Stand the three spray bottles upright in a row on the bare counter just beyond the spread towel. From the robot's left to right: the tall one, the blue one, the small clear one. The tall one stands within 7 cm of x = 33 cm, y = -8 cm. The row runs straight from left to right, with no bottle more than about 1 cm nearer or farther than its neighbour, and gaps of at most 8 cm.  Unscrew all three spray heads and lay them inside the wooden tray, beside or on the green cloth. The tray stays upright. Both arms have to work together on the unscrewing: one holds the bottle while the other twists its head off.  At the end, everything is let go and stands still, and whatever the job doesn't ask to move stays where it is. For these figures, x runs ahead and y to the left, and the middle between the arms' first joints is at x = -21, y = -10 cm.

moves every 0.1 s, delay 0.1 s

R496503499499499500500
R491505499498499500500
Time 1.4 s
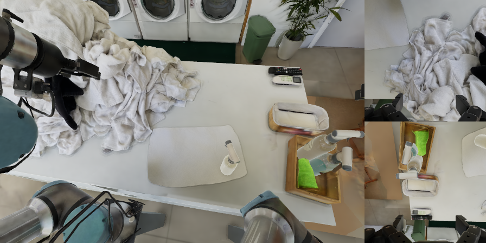C561 R603586309510588546401503515087 L422589340506588547401499515088

R478513497495496499495
R466520496493495499495
R449531494490492498489
R435539492487489498489
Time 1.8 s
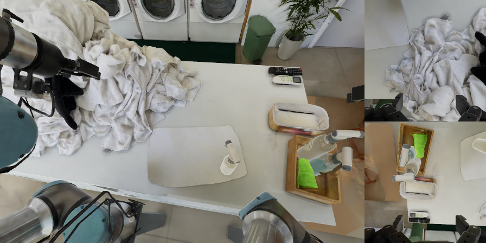C561 R600588308509589544401503513087 L422589340506588547401499515088

R424546490485487497487
R416550489483485497487
R413552488482484498486
R410554488482484498487
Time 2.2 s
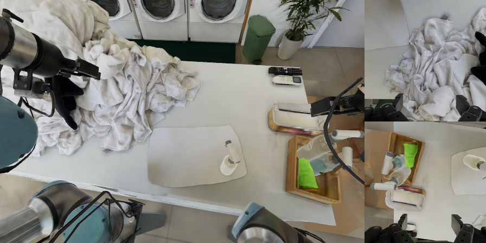C561 R581599306506594533400506502074 L422589340506588547401499515088

R409554488482484499486
R409555487482484499487
R410554487482484500487
R411554487482484500488
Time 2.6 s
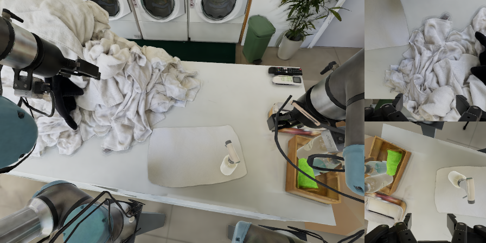C561 R559612304503598519401506487060 L422589340506588547401499515088

R419549488484485501489
R428543489486487501490
R444534492489490501494
R458525494492492501495
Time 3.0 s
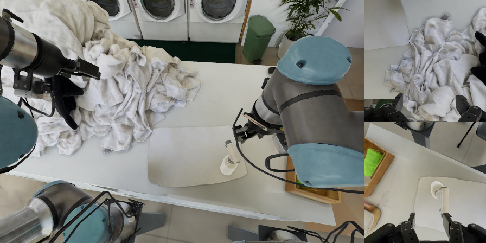C561 R540624301501600506403503475049 L422589340506588547401499515088

R473516496495495501500
R484509498497497501500
R491504499
R496502500
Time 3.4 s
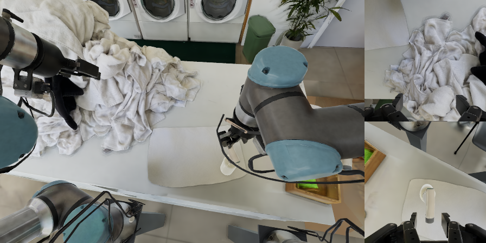C561 R532629300500600500405500470046 L422589340506588547401499515088

R498500500
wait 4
R501503497
R502507494
R503518487500501499500
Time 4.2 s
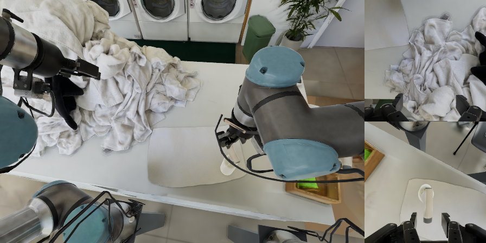C561 R531629300500600500405500469046 L422589340506588547401499515088

R505529481500502499500
R505539482
R504547485
R503543490
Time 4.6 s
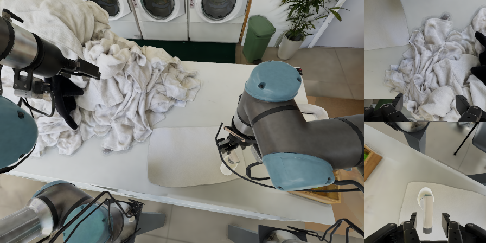C561 R532635296500600500405500470046 L422589340506588547401499515088

R502536494
R501525496
R501516498
R501509499
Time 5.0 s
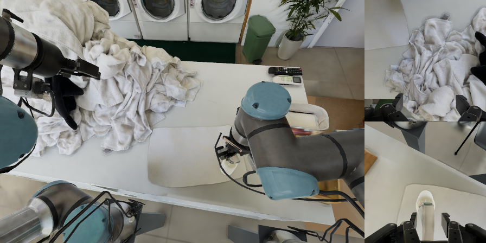C561 R532643294500600500404500471046 L422589340506588547401499515088

R501505499
R501502499
R501501500
hold
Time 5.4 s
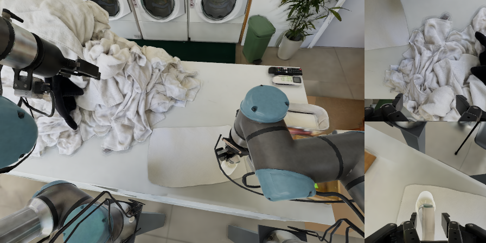C561 R532645294500600500404500471046 L422589340506588547401499515088

hold
hold
R500499500500500501460
R500499500500500501460
R500499500500500501460
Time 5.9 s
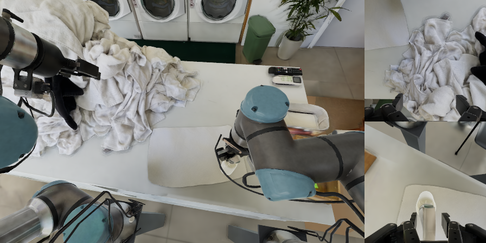C561 R533645294501600500404500471046 L422589340506588547401499515088

hold
R500499500500500500470
R500500500500500500479
R500495500500500500479
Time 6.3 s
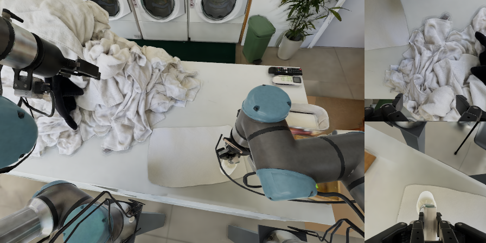C561 R533645294500600500404500471021 L422589340506588547401499515088

R500490500500500500479
R504478507500502500490
R508467515500505500490
R518464534500510500490
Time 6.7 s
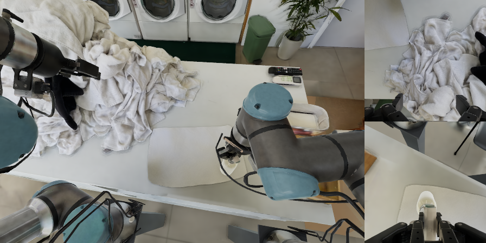C561 R533643294500600500404500471021 L422589340506588547401499515088

R526464550500516500490
R534472565500520500490
R540480575500523499490
R543488582500525499490
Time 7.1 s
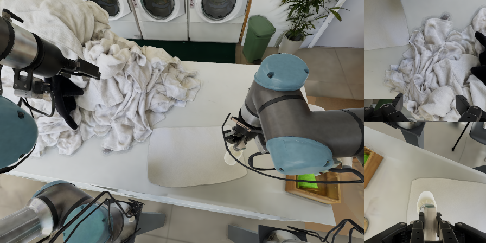C561 R538634305500600500402500482021 L422589340506588547401499515088

R546494585500526499490
R547498587501527500490
R547501588501527500490
R547505588500527500490
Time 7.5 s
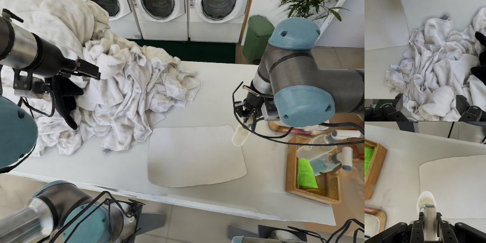C561 R547632322500600500400500501021 L422589340506588547401499515088

R547508587500527500490
R545516584500526500490
R543523580500525500490
R534532564500520500490
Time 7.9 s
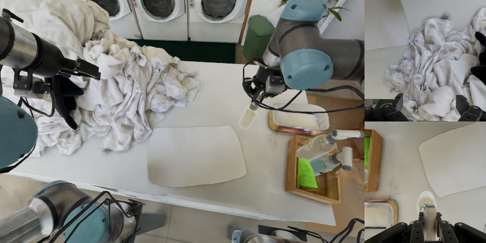C561 R560634345500600500403500526021 L422589340506588547401499515088

R526538549500515500490
R517536531500509500490
R510532518500505500490
R505522510
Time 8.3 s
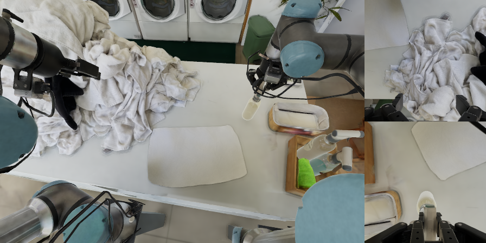C561 R566642358500600500408500539021 L422589340506588547401499515088

R502515504
R501509502
R501505501
R500503500
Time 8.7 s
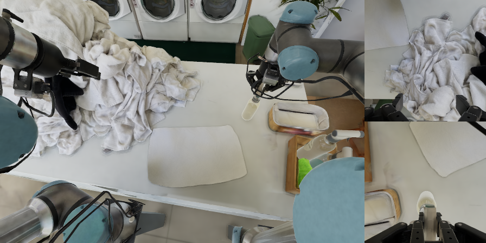C561 R567646360500600500408500540021 L422589340506588547401499515088

R500502500
hold
hold
hold
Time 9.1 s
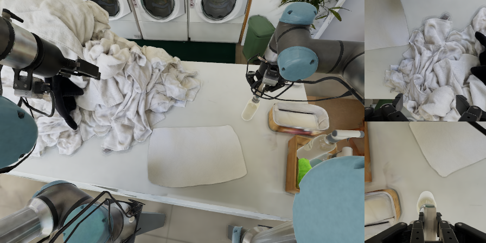C561 R567646360500600500408500540021 L422589340506588547401499515088

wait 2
R500500500500500499525 L504503500
R500500500500500500525 L508506501501501499500
R500500500500500500525 L520515502502503498500
R500500500500500500525 L530523504503505497500
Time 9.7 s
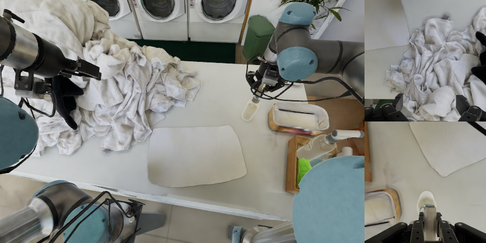C561 R567646360500600500408500540025 L423589340506588547401499516088

R500494500500500500517 L546534506505508495500
R500489500 L559544507507510494500
R502473498 L570551508509512493500
R504458496 L577557508510513493500
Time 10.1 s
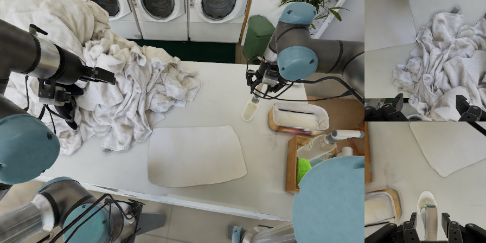C561 R567646360500600499408500540046 L433597341512586550402502521088

R518448480 L581560508510513493500
R532444464501501500500 L582562508511513493500
R546451446501502500500 L583563508511513493500
R557459433 L584563508512513493500
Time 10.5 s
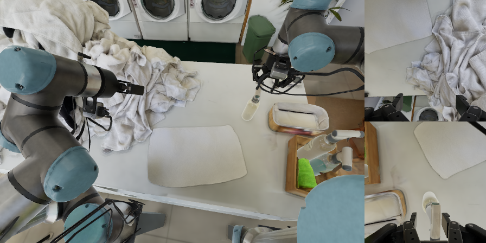C561 R571635356500600500409500540046 L452611344523580555405505532088

R563470424500503500500 L584563508512513493500
R567478419500503500500 L584563507513513493500
R568484416500503500500 L583563507513513493500
R569487415500503500500 L583563507513512493500
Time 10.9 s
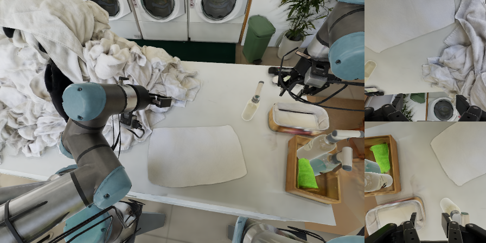C561 R586626339500600500409500542046 L472626346534573560410507543088

R569489415500503500500 L582563506513512493500
R570491414500503500500 L582564506514512494500
R569493415500503500500 L581564506514511494500
R569496416500503500500 L581564506515511494500
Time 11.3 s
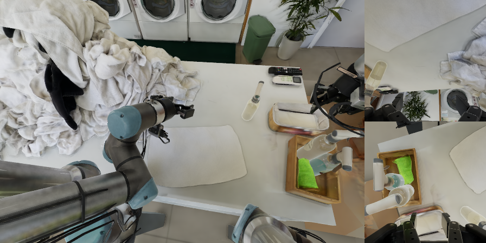C561 R603624319500600500411500545046 L493641349544563563415506553088

R560503425 L579564505515510494500
R553510434 L578563505515510494500
R536516453 L570557504513508495500
R523519470 L562551504512507496500
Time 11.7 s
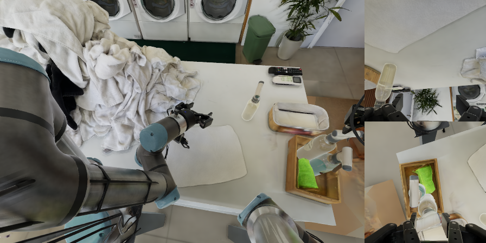C561 R618624300500600500411500546046 L513656350553553566420504561088

R513515484 L548540503509505497500
R506511492 L536530502507504498500
R503506496 L523520501505503498500
R501503498 L514512500503502499500
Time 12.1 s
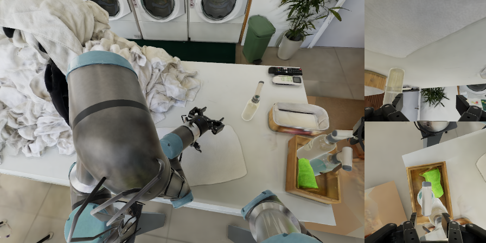C561 R622628295500600500412500547046 L525666351558546568424501565088

L507506500
L504503500
L502502500
hold
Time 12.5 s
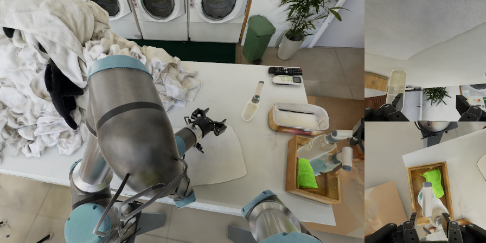C561 R623628295500600500412500547046 L528668351559544568424500565088

hold
hold
hold
hold
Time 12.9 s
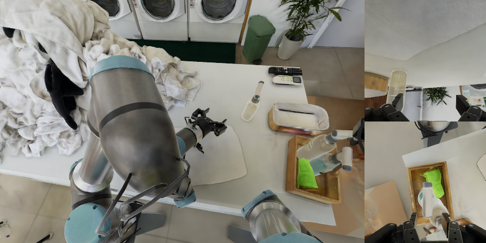C561 R623628295500600500412500547046 L528668351559544568425500566088

hold
R500504499500502500500
R499507498
R499519496500504500500
R499529494500505500500
R499538495500504500500
R499544496500503500500
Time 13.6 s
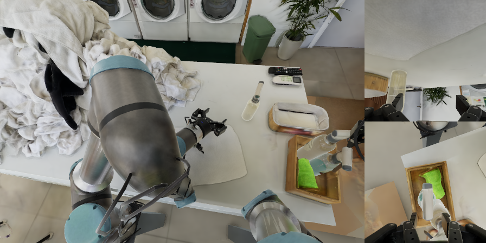C561 R623631294500600500413500549046 L528668351559544568425500566088

R499539497
R499533498
R500522499
R500514500
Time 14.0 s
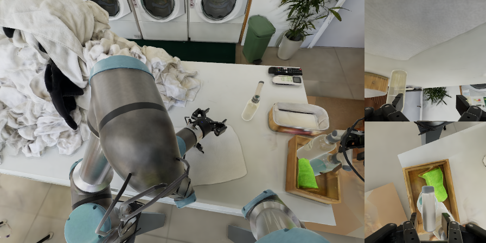C561 R622641293500600500414500551046 L528668351559544568425500566088

R500507500
R500504500
R500502500
hold
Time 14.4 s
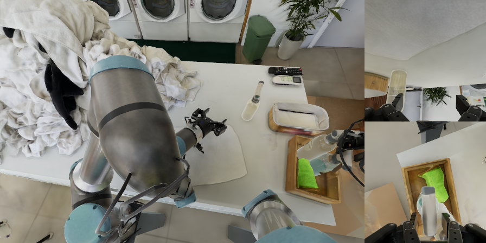C561 R622643293500600500414500551046 L528668351559544568425500566088

hold
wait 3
R500500500500500500460
R500500500500500500460
R500501500500500500460
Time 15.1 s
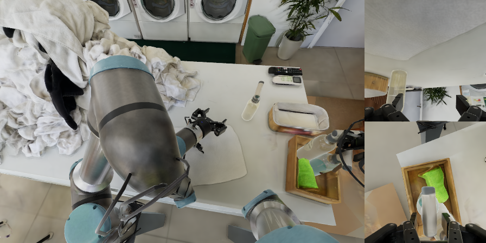C561 R622644293500600500414500551046 L528668351559544568425500566088

hold
R499501500500500500469
R499500500500500500477
R499495499500500500477
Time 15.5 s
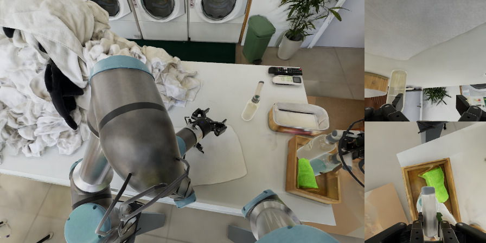C561 R622644293500600500414500551023 L528668351559544568425500566088

R499490499500500500477
R499475498
R501461498
R501441497
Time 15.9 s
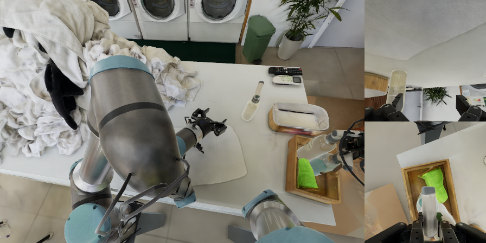C561 R622643293500600500414500551023 L528668351559544568425500566088

R501425495
R489417491500507500490
R477414486500515500490
R455433487500530500490
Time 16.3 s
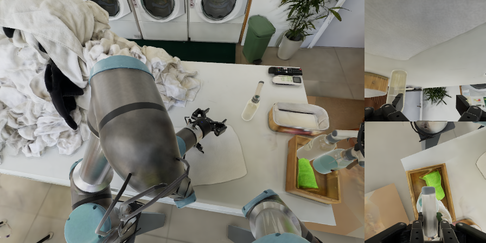C561 R622626292500600500415500552023 L528668351559544568425500566088

R436453489500544500490
R425475506500555499490
R420489523500563499490
R422499542500567499490
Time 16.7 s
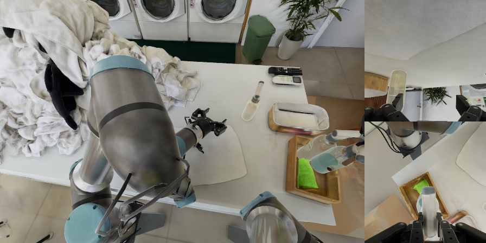C561 R609613290500600500436500576023 L528668351559544568425500566088

R423503556500570499490
R424506568500572500490
R423508578500575500490
R421509586501578500490
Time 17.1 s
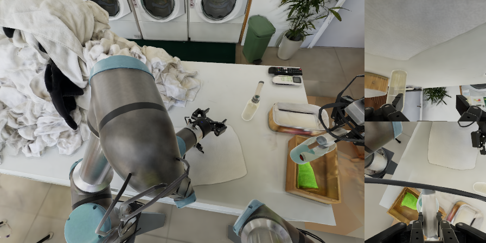C561 R593614299500600499478501598023 L528668351559544568425500566088

R419510592501581500490
R416510596501583500490
R414511600500585500490
R412512603500587500490
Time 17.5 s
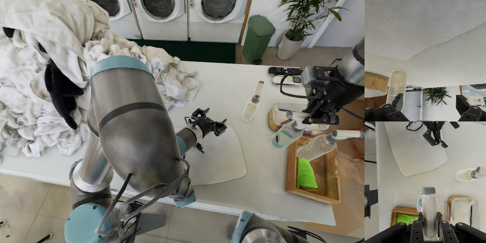C561 R580615314500600500526500597023 L528668351559544568425500566088

R410513605500589500490
R408517607500590500490
R407521608500591500490
R408531606500590500490 L502501503
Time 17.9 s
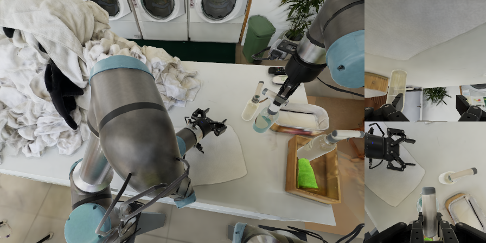C561 R566617332500600499570500571023 L528668351559544568425500566088

R410541604500588500490 L505503506
R419557592500578500490 L512507514
R429572581500568500490 L518511521
R444576561500552500490 L524515528
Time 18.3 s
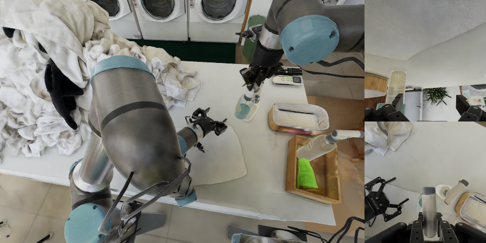C561 R553621349500600499595500530023 L528669352559544568425500566088

R461574542500536500490 L529518532
R477559523500521500490 L530520534
R488544511500510500490 L530520534
R494528505500505500490 L525517528
